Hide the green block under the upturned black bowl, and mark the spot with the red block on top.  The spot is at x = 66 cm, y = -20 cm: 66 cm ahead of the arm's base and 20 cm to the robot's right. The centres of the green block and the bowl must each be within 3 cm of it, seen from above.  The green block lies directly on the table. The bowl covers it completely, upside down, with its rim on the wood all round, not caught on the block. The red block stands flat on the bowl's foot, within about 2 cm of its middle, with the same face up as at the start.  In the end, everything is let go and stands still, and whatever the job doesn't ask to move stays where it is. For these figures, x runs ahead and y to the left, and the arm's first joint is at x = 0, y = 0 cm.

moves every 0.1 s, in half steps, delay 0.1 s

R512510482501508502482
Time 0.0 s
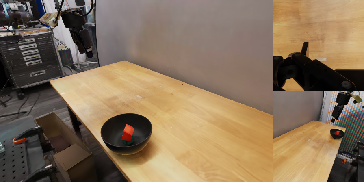C528 R447549414513599507445501583087e368436327

R526520462499514503482
R540528443500522504486
R549534433500526504500
R553536430500528504500
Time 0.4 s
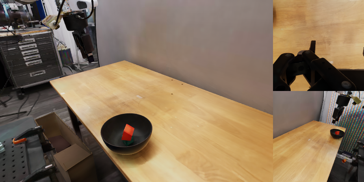C528 R450552409511599505450501586069e369436327

R552538433500530504500
R550538434502530503500
R550538434502530503500
R550536434502528503500
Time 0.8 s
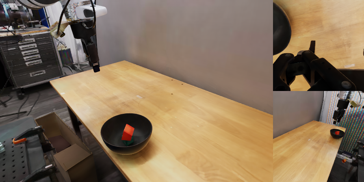C528 R457557398509600503462500593070e372436328

R550536434499528503500
R550536434499530503500
R552536433499530503500
R554538432499530503500
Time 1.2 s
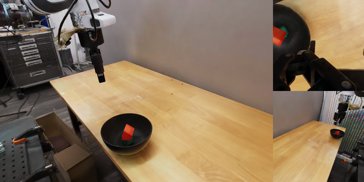C528 R464563388507600502475499597070e376436328

R555538431499528503500
R555540431499528503500
R557540433499528503500
R557540437499528503500
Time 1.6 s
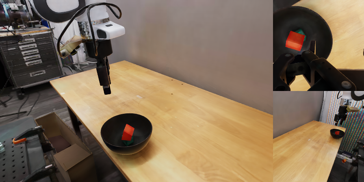C528 R470568377504600502489499599070e382437329

R558542439498528504500
R546530461499522503500
R545530466498520501500
R543530470498518501500
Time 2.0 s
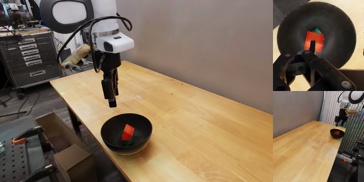C528 R476574367502600501502499600070e388438330

R540530470498518501500
R534522476498514501500
R529522482500512500500
R526522488500512500500
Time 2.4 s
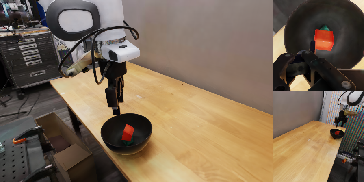C528 R479578363501600500509500600070e393440331

R522522490500512500500
R522520493500510500500
R522520493500510500500
R522518493500510500500
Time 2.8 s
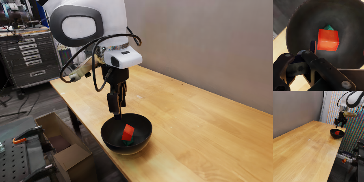C528 R481582362500600500513500599070e396441331

R522518493500510500500
R522514493500508500500
R520510494500506500500
R518504498
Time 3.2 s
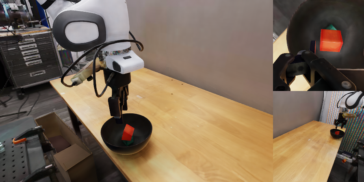C528 R481584361499600500515501599070e398442332

R516502499
R514500500
R514498500
R512500500
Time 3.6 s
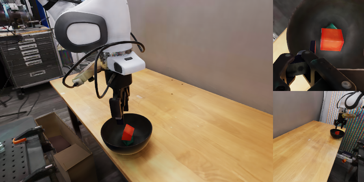C528 R482585360499600499516501599070e399442332

R509500499
hold
hold
hold
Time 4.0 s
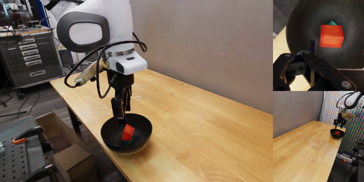C528 R484585360500600500517501599070e400442332

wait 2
R504514495502504499500
R511530488502506499500
R509546487500506500500
R506554491
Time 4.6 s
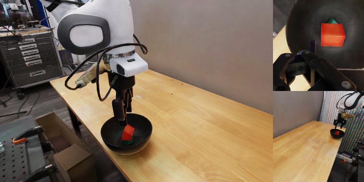C528 R485586359500600500519500598070e402443333

R503554498
R503538501
R504530502
R504522502
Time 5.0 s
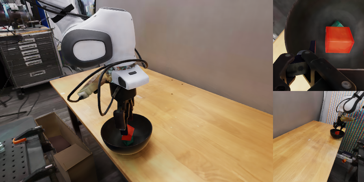C528 R485594358500600499520501598070e407446334

R502520503
R502520503
R501520502
R502516503
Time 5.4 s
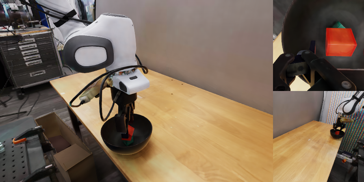C528 R485597358500600499520501598070e409447335

R500512504
R500508504
R499506503
R499504503
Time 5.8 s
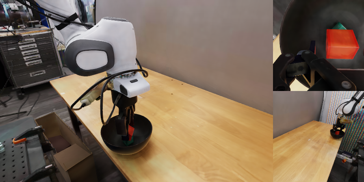C528 R485599358500600499520501598070e411448336

R499504503
R499504503
R499502503
R499502503
R500502504502502499460
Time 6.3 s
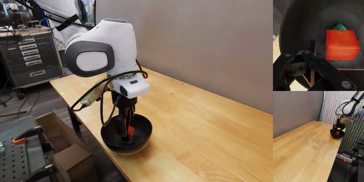C528 R485599358500600499520501598070e411448336

R500500504502502499460
R499500503500502500460
R497500502500500500460
R497500502500500500460
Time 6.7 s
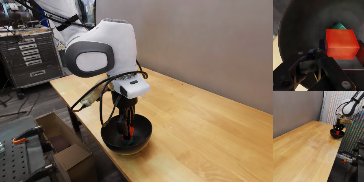C528 R485600358500600500521500598043e411449336

R497500502500500500461
R497500502500500500461
R497500502500500500461
hold
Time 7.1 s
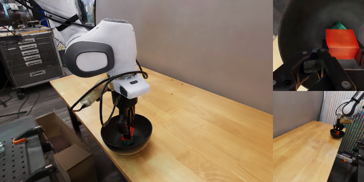C528 R485600358500600500521500598039e411449336

hold
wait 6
R499476498
R499452498500496500490
R503426493500486500490
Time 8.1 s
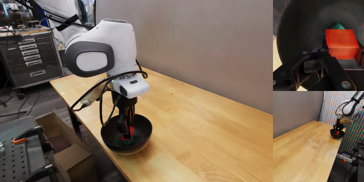C528 R486599359500600500521500598039e410448336

R506404487501476502490
R518406469499468503490
R535416451499464503490
R550444434498464504490
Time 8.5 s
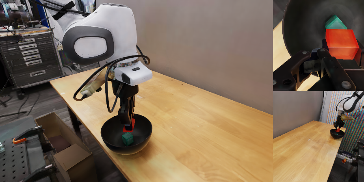C528 R488590358502600500512499599039e406445333

R561468425498462504490
R564488423498462504490
R569498422499462506490
R573508425497462507490
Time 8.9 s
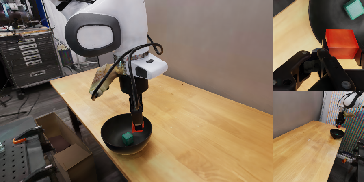C528 R494585351503600501497499600039e405444330

R577512427499460506490
R578516429499460506490
R576518430499460506490
R575524432499462506490
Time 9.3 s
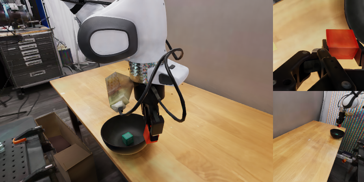C528 R505586339502600500478500597039e412448328

R575530435499462506490
R570542438499462506490
R566552443499460506490
R553562454499466506490
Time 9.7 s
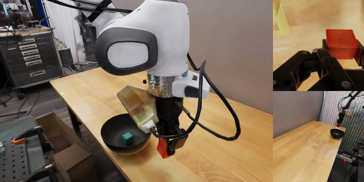C528 R514591330502600500461501592039e420453326

R544562465500472504490
R536556474500478504490
R531538482501484502490
R529530486500488500490
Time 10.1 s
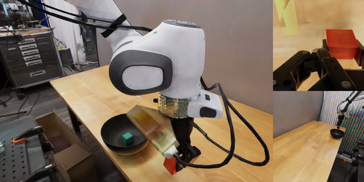C528 R517599327500600500452500588039e427459324

R525524487499490498490
R520522487499492498490
R518520488499492498490
R517520486499492498490
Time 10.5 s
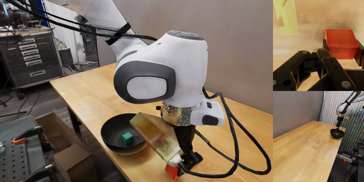C528 R518605326499600500450499587039e430462324

R519518485499494498490
R519514485499494498490
R519510485499494498490
R519506485499494498490
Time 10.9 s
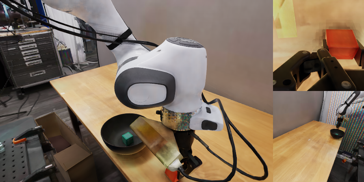C528 R518607327499600500450499587039e431464324

R519504485499494498490
R517502486499494498490
R517502486499494498490
R516502485499494498490
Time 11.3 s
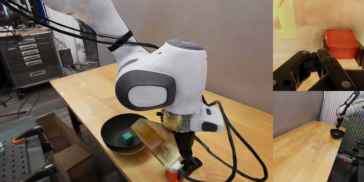C528 R518608327499600500450499587039e432465324

R516502485499494498490
R516502485499494498490
R516502485499494498523
R515502486499494498523
R511502491499496498523
R506500494500496500516
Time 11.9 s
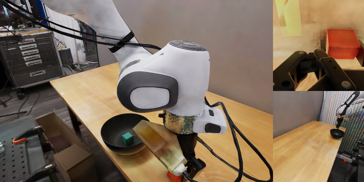C528 R520609325500600500449500586050e433465323

R503500501500498500507
R499498503
R498498504
R497498502
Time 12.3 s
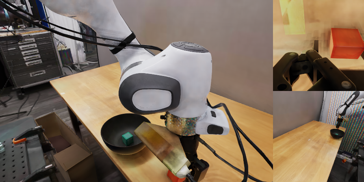C528 R521609325500600500448500585062e433466323

R497498499
R497498499
R497498499
R497498499
R497498499
R497498499
R497498499
R497498499
R497498499
R497498499
R497498499
R497498499
R497498499
R497498499
R497498499
R497498499
R497498499
R497474499
R497448499
R492424503
R487408506
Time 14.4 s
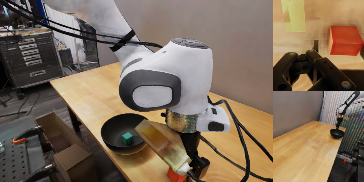C528 R521606325500600500447500585062e432464323

R475406516500498500500
R462410527
R446426542499496503500
R434438552
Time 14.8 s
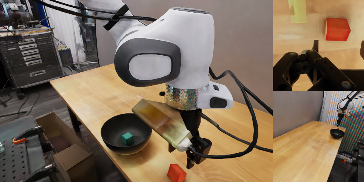C528 R521594326501600500447501585062e426458323

R427454561499496503500
R424466563500494500500
R421476563
R421482563
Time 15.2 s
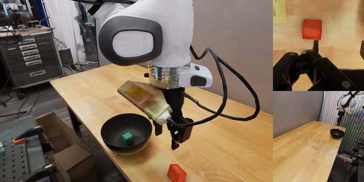C528 R511586335499600500445500584062e417451326

R426488562499496498500
R430492564
R432496565501496494500
R434496564501496494500
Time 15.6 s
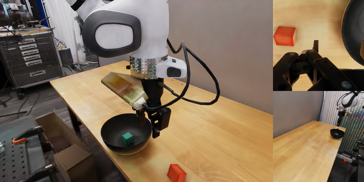C528 R500585345498600499444499583062e410447328

R453496545501496494500
R459496540501496494500
R464498537501496494500
R466500536501498494500
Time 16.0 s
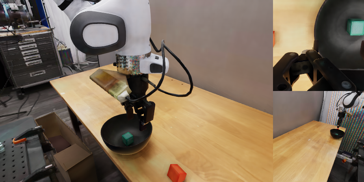C528 R492585352497600499442499582062e406445330

R476500530
R481502526501498494500
R486504523501498494500
R488506522501498494500
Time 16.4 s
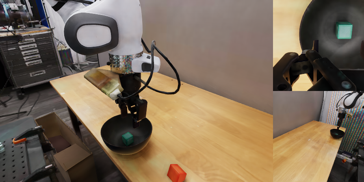C528 R488586355497600499442499581062e404444330

R490506521501498494500
R490506521501498494500
R491506520
R491506520
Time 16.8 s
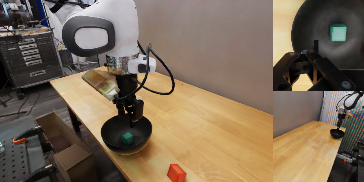C528 R485587358497600499441499581062e404444331

R495504518
R497502514
R502500511
R504498509
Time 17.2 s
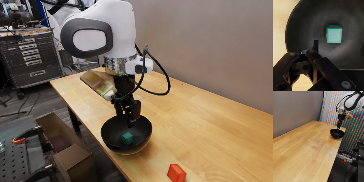C528 R484588359497600499441499581062e403444331

R505498508
R505496508
R503498508
R500498504
